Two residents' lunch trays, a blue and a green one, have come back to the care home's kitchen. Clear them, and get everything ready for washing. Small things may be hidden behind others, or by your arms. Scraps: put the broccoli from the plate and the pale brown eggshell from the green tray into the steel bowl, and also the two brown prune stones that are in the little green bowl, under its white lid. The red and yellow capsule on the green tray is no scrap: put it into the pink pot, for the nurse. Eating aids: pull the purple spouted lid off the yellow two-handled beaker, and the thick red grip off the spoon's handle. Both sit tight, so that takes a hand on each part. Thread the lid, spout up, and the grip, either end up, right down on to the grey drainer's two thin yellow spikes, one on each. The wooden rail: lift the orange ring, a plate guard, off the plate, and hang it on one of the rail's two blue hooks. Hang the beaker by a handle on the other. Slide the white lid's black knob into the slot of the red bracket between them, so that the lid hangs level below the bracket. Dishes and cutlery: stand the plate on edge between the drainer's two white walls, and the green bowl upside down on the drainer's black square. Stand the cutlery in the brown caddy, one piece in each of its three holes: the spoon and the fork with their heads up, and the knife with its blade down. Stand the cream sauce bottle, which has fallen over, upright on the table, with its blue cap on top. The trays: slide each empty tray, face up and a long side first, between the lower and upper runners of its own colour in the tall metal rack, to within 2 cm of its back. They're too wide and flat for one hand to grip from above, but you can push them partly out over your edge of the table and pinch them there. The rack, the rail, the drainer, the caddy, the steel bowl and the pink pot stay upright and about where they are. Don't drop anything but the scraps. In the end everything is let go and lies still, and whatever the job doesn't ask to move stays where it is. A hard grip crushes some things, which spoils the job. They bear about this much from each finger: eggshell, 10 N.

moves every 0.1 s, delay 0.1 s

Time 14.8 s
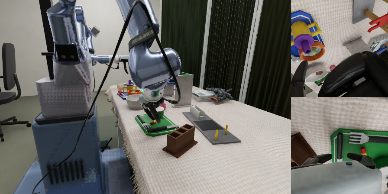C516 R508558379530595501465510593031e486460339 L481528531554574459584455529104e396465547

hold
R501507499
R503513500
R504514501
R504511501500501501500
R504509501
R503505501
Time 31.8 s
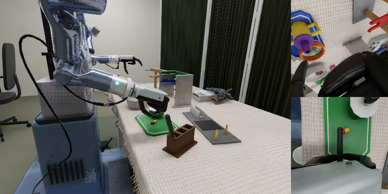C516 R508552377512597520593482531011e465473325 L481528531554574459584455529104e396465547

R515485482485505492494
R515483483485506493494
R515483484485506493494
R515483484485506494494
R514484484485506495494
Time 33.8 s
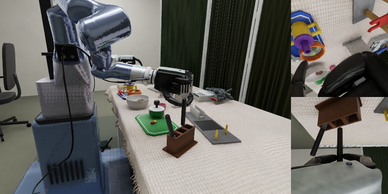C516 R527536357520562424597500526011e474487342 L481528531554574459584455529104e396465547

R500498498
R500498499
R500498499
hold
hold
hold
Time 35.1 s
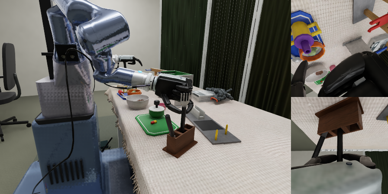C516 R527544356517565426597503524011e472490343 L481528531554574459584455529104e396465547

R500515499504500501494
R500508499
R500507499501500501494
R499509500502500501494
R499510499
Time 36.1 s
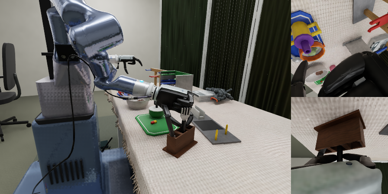C516 R528552356515571431597503524011e469491341 L481528531554574459584455529104e396465547

hold
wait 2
R499501499500500500529
R499501499500500500529
R500500500500500500517
R500500501500500500505
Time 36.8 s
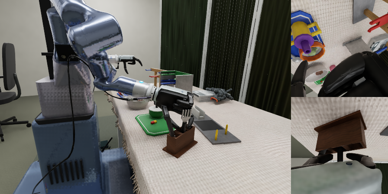C516 R527553356515571431597503524029e469491341 L481528531554574459584455529104e396465547

hold
hold
hold
R498499514501500501500 L498508500498507505493
R494498528503499501500 L496515499496513509493
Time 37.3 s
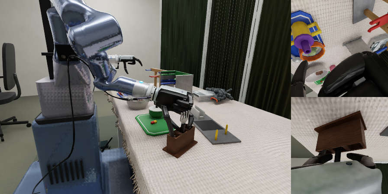C516 R527552358514571431597504524029e469490340 L481529530550574455586458527102e397463548

R495495526510496502500 L495518502498516511491
R498491514515494504500 L495519500498517511494
R501489505516493505500 L496519501498516511491
R500491505516492505500 L495519500498516511493
R500491504515492505500 L495519500498517511491
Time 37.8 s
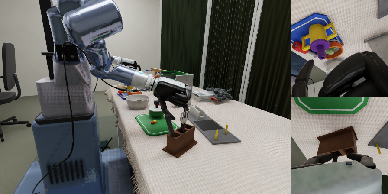C516 R526549366516587453594502535029e469481334 L479538530521576439597477503085e407455549

R501490505515492505500 L495519500497517511494
R501488509516493506500 L495520500498517511491
R502487513516493507500 L495520499498517510493
R502486520515494508505 L495519498497517510491
R502485523515495508505 L495519497497517510494
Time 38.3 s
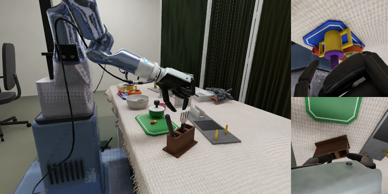C516 R527542371509598482589501546030e468460323 L476547531487572432597496476066e418459548

R504483528515496509500 L497512498499511505500
R504482529512496509500e511466506 L498505498500504501500
R503487523509497506500
R502488522507499506500
R503486526508500508500
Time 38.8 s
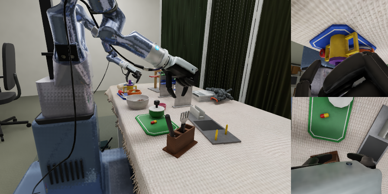C516 R529535384495600503587503550031e472446325 L476550530477570432595500468064e422465545

R505483531509499508500
R503486530508500509500
R502486531508501508500
R501485533508501508500
R501491519505500505500
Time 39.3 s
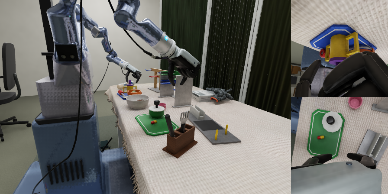C516 R531527401481596518586508550031e479437332 L476550530477570432595500467064e422465545

R499492520504501505500
R497491527505503507500
R496488534506503507500
R499494518503503505500
R496495518502503505500
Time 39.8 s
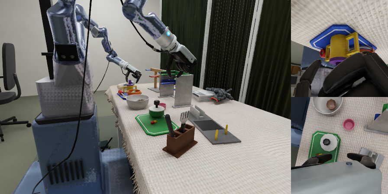C516 R529523414472592527587512549031e485432340 L476550530477570432595500467064e422465545

R492494526503505506500
R489492533504505506500
R493497519502503504500
R492498518501504504505e509494523
R488498525500507505505e513493533
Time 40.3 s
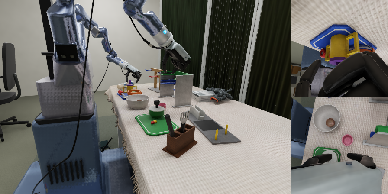C516 R526520426466588533589518542032e490429351 L476550530477570432595500467064e422465545

R483498532500507506500
R489500517500505504500
R490499517500505503500
R486500524499507504500
R482499529499506505500
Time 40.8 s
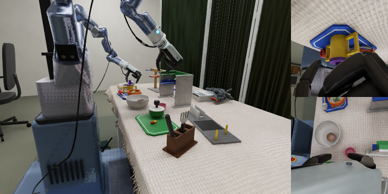C516 R518520439463585537591525533033e494428365 L476550530477570432595500467064e422465545

R490500516499505503500
R492500513500505502500
R492500514500505503500
R491499515500503503500
R494499511499503502500
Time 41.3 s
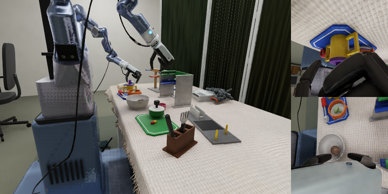C516 R513519448461583539592531525033e496429378 L476550530477570432595500467064e422465545

R494500509500503501500
R496500507500502501500
R496500505499502501500
R497499506
R496500506500502501500
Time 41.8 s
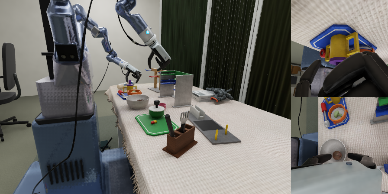C516 R510519452461583540592532522033e496429383 L476550530477570432595500467064e422465545

R497500505
R498500504
hold
hold
hold
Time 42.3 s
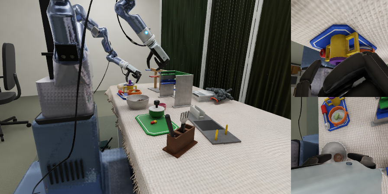C516 R510519453461583541592533521033e496429386 L476551530477570433595500467063e422465545

hold
L499505494
L497510489
L496511487
L498509490
L499507492
L500504496
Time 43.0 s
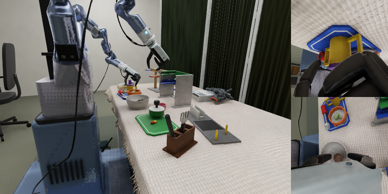C516 R510519453461583541592533521033e496429386 L474555525476570433594500467063e422467545

L500503497
L500504496
L499504495
L499504495
L500504495
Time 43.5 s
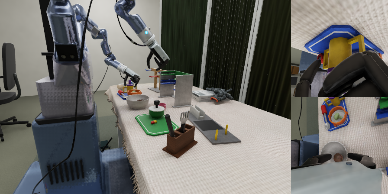C516 R510519453461583541592533521033e496429386 L473557523476570433594500467063e422468545

L500503496
L501501498500499500460
L501500500500499500460
L501500501500499500483
L502500501500499499483
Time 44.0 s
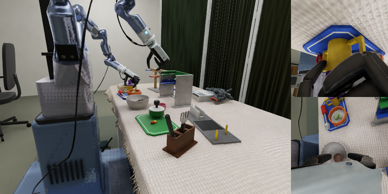C516 R510519453461583541592533521033e496429386 L472558522477570432595500467044e422468545

L502499501500499499483
hold
hold
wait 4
L500482499
L500464499
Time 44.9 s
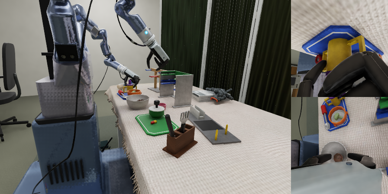C516 R510519453461583541592533521033e496429386 L472556522477570432595500468044e422464545

L509461487500496502490
L514468473500492505490
L515478465498491506490
L515487470499490505490
L513492471499490505490
